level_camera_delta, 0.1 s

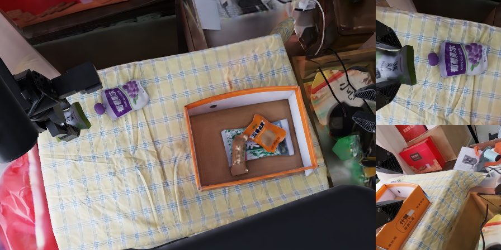R 333 790 187, -70 59 40, 16 68 -72, 45. L -251 869 178, 9 99 4, 40 0 -92, 53. Camera 935, 0 98 19, 100 0 0

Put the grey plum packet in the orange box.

R500500500500500500499 L501495502500500500497
